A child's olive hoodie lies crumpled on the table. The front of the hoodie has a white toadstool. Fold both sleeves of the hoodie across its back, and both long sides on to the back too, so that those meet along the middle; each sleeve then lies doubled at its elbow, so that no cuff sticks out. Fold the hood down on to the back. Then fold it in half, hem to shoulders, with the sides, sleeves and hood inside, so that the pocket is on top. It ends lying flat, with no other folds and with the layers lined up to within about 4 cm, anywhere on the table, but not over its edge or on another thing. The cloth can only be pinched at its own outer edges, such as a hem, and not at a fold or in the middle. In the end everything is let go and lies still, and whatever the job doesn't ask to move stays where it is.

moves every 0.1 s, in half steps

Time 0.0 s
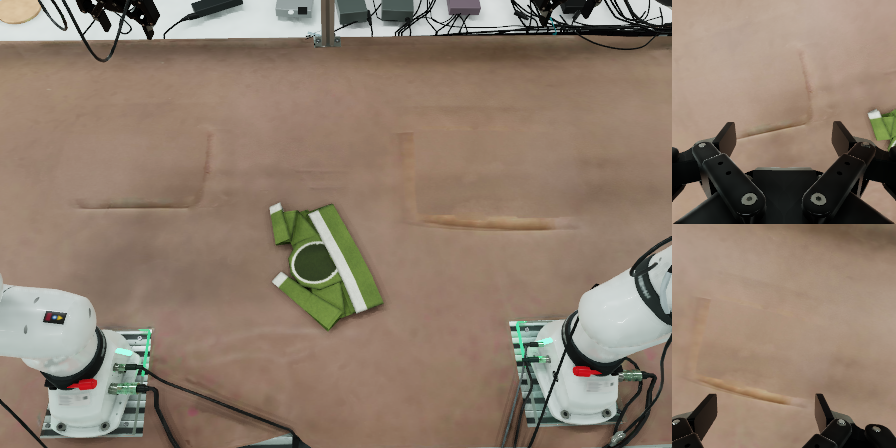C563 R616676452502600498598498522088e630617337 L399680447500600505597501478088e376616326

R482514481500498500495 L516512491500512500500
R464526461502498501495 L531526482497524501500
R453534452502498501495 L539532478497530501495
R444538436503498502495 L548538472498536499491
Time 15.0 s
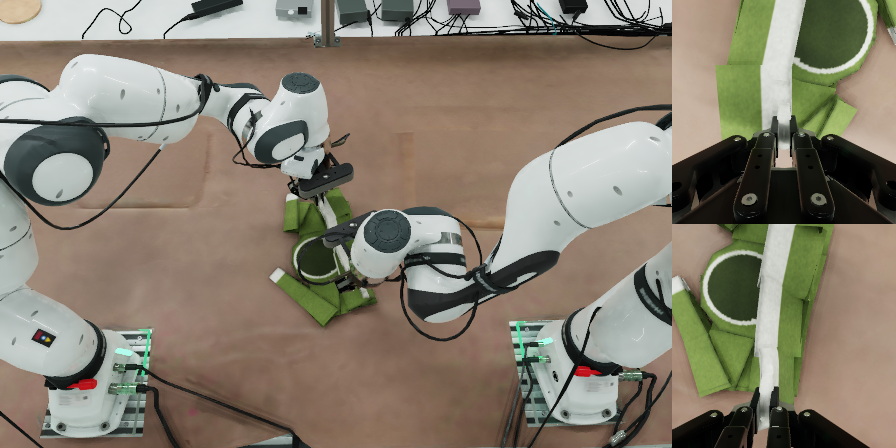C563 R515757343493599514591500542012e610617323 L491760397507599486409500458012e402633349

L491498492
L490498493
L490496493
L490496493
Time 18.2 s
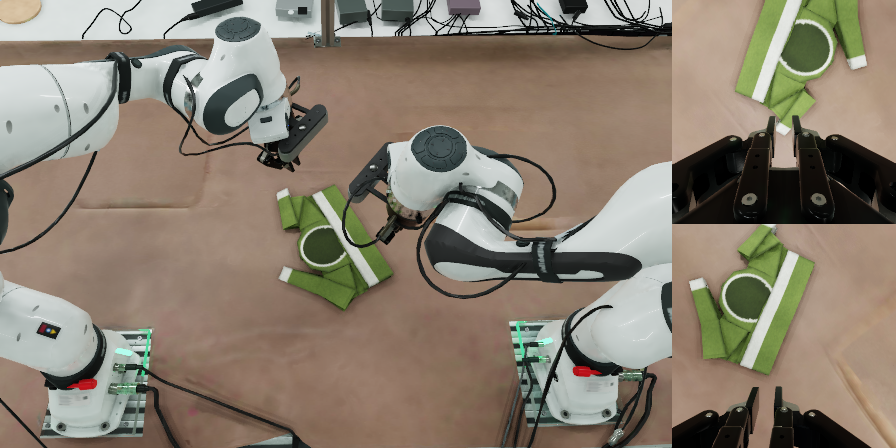C563 R530722360494598518564490576019e633614298 L479724397516599496437507423018e388616321

R460600502496528507510 L545596533499528502510
R460602502496528507509 L549592535499530502509
R462596503498526506509 L548586537499528502509
R460600502498526506506 L549590538499528502506
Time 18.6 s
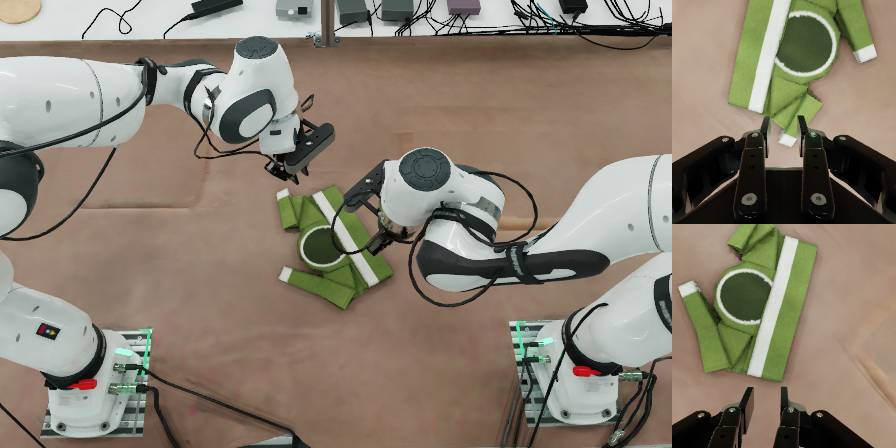C563 R527735359494598516573494568028e626614305 L482737399514599492428504430028e391620332

R460602502497526508506 L549594538499530502505
R460600499496524507505 L548594537499528502505
R459604497496524507500 L548598537499528502500
R460604495494524508500 L546598538499528502500
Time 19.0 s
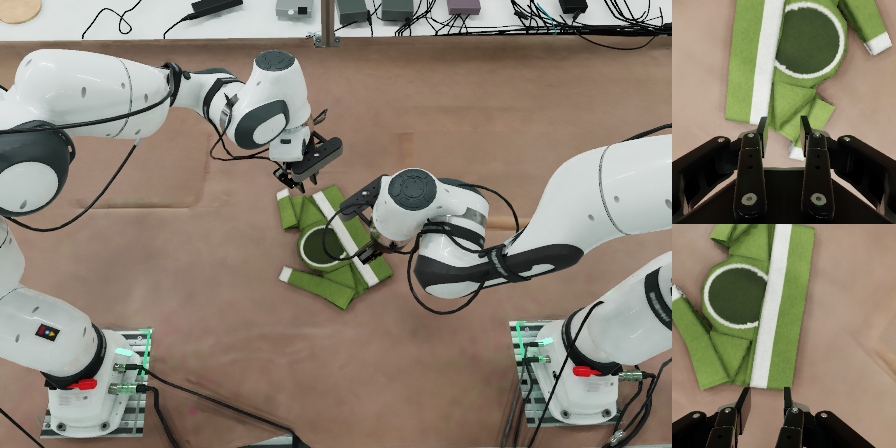C563 R525748358494598517580495559034e619615314 L486749400511599488421501439033e395626343

R460598492494524508500 L544594539500528500500
R462576492493518507500 L539574536502522501500
R463566494494514506500 L533566534503518499500
R462556499496510507500 L529558532504514501500
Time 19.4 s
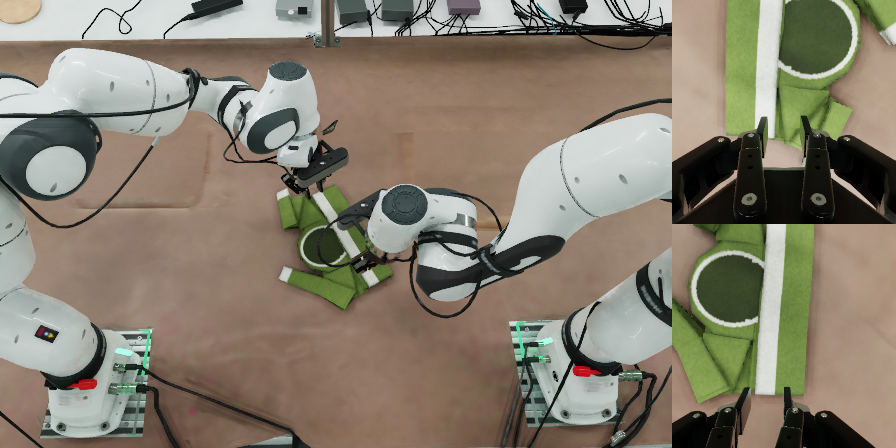C563 R524758357494599515585497553033e613617324 L489759402510598485416500445033e399633350

R463552502498510506500 L526552529504512501500
R464550500497508505500 L524550528504512501500
R466546497497508505500 L523546527504512501500
R465542495497506505500 L523542527504510501500
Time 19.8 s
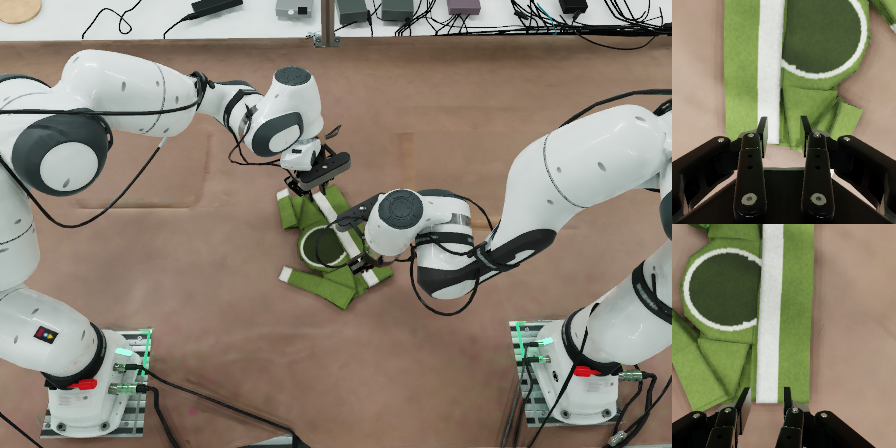C563 R522763357493599515587498550033e610619329 L490764402510598484415500447033e401636353

R466540494497506505500 L521540526504510501500
R467538495497506505500 L521540526504510501500
R468538493497506505500 L520540528504510501500
R470536494499504504500 L518538527507510500500
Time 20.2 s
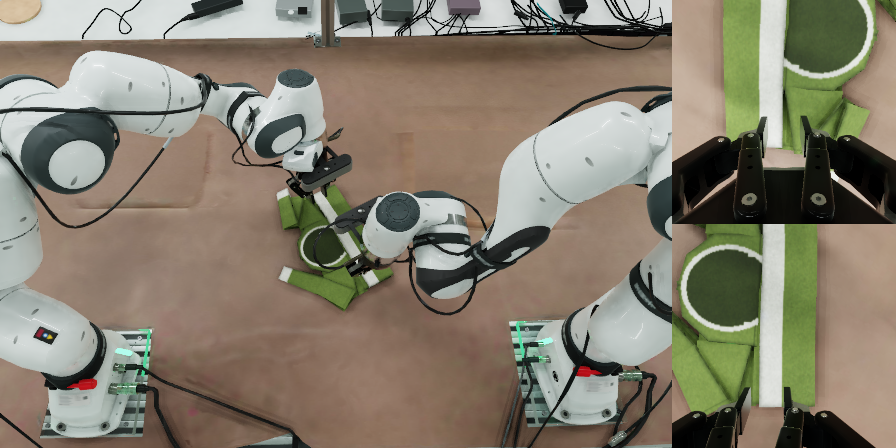C563 R521766357493599515587499549033e608620331 L491766403509598483414499448033e402638355

R472530495 L517532526507510500500
R473526497 L516528523507508500500
R473522497 L514524522506508502500
R475520498 L514522522506508502500
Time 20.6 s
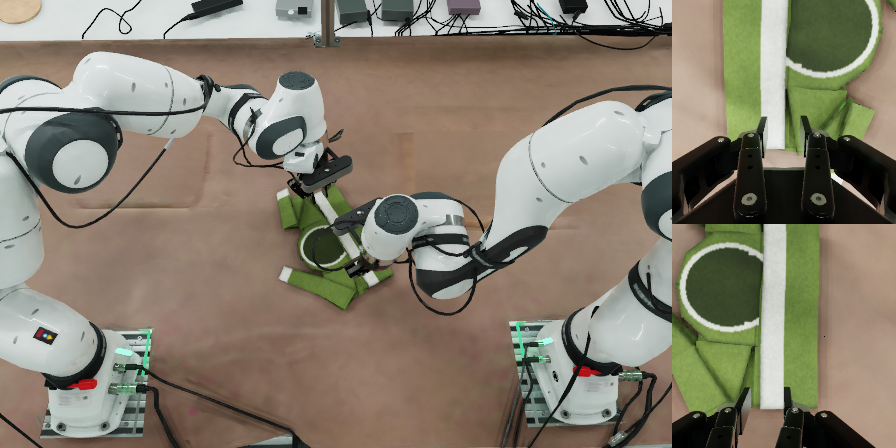C563 R521767356493599515587499549033e607620332 L492767403510598484414500449033e402638356

R475520498 L513520523504508501500
R476520496 L512522522504508501500
R476520496 L512522522504508501500
R476520496 L511522519504506501500
R478520497 L511522519504506501500
R478520497 L511522519504506501500
R481520497 L511522519504506501500
R482518498 L511522519504506501500
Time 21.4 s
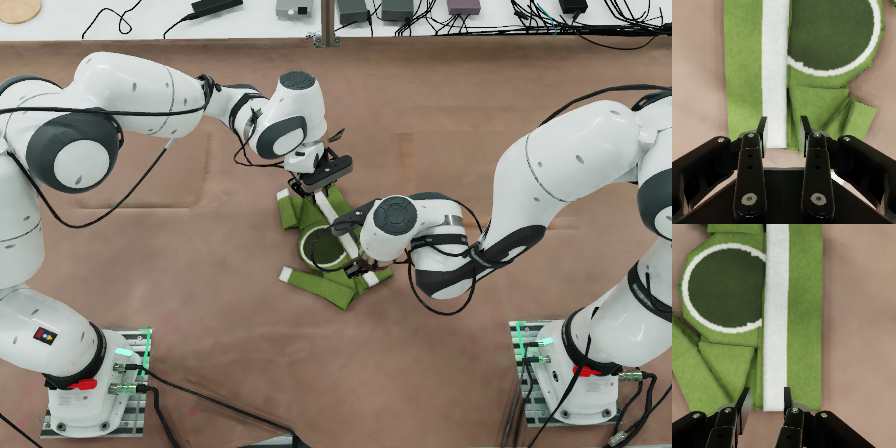C563 R520767356493599515587499548033e606621333 L492768404509598484414500449033e403639356

R484516499 L512520518504506501500
R484514499 L510516514
R484514499 L507508507
R485514497 L504502505
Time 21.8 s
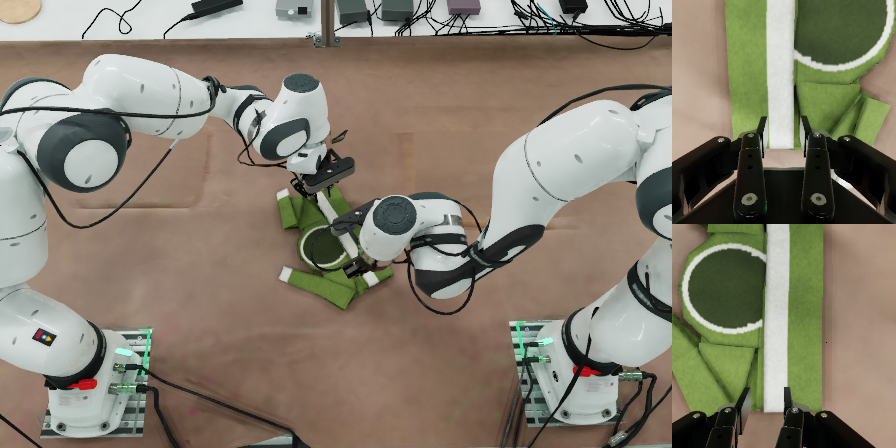C563 R520768356493599515588499548033e606621333 L493770405509598485413500451033e404641357

R485514497 L502498504
R485514497 L499496504
R485514497 L499496502
R487514498
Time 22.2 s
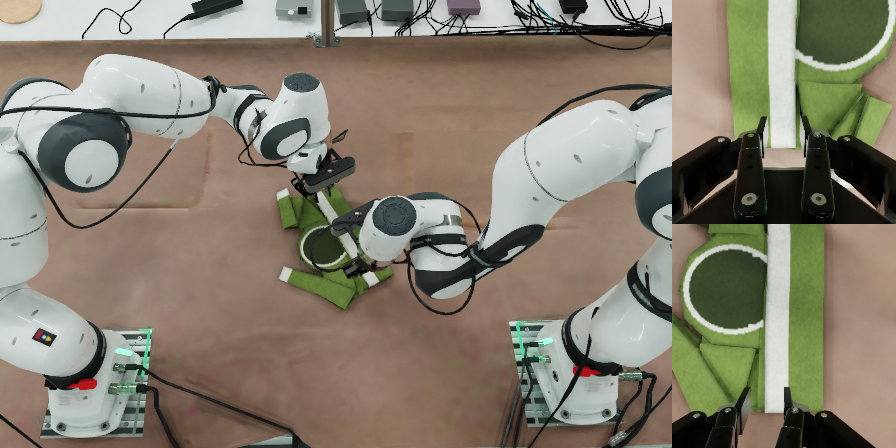C563 R519768356492599515588500548033e605621333 L493770406509598485413501451033e404641358

R487514498
R491510499
R493506500
R496504499
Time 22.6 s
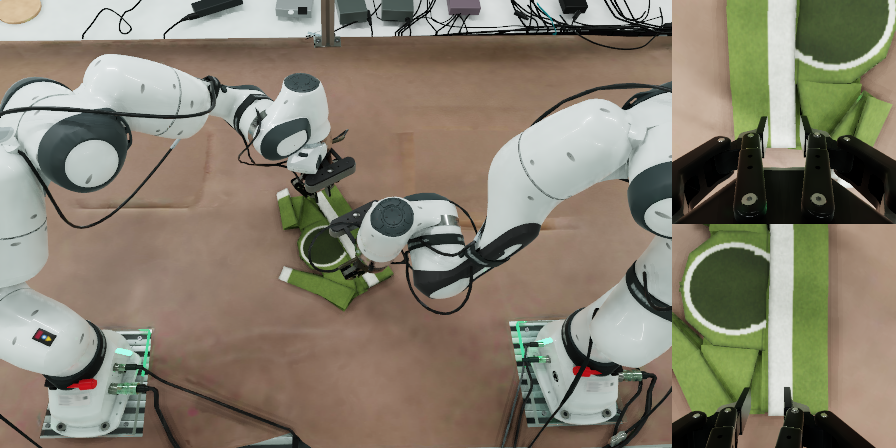C563 R518769356492599514588500548033e604622335 L493770406509598485413501451033e404641357

R496502499
hold
R501512498497500501500 L492502497502500501500
R507520497 L486506493502500504500
R507532497 L486520493
R505538496 L488528489
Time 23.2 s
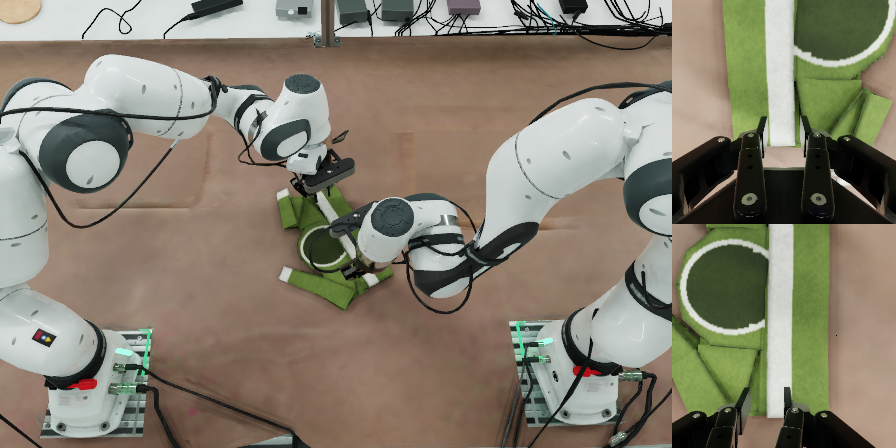C563 R519771356492599514588500548033e603623336 L493771406508599486412500452033e405641357

R503536495 L491528489
R501532496 L492532490
R497526498 L494530491
R496522499 L494530491
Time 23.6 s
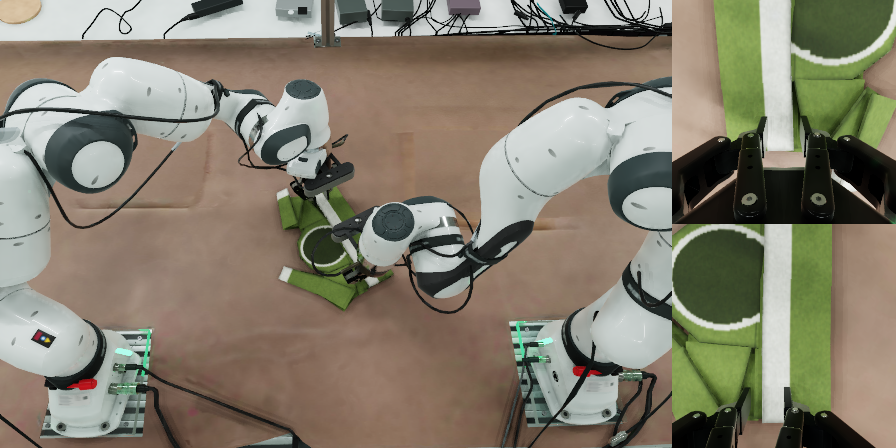C563 R520776356492599513588500548033e601625338 L492775406507599486412500453033e405643358

R494518498 L494524491
R494518498 L494524491
R494520498 L496524492
R496516499 L496520492
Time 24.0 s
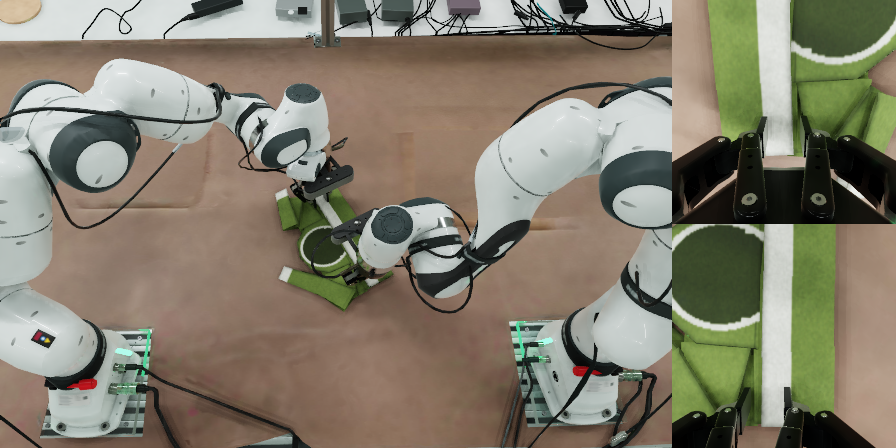C563 R520778356492599514588500548033e599626339 L492777406507599486412500453033e406644359

R496514499 L496516492
R497514498 L496514492
R498514499497500501467 L496514492500496500467
R498514499497500501467 L496514492500496500467
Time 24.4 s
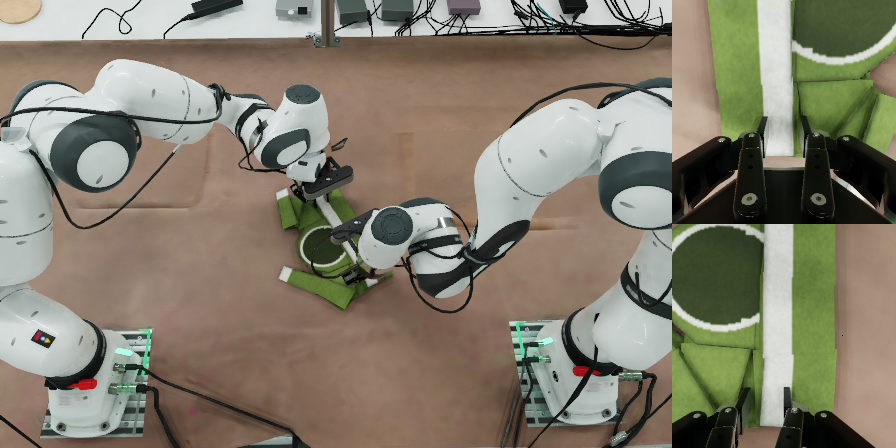C563 R519778356492599514588501548025e599626339 L492777406508599487412501453025e406644359

R498514499497500501467 L494512491499496502468
R503516495497500498483 L493514488499496502482
R505516496498500499488 L498514489499496502488
R505514496498500499488 L498514489497496501488
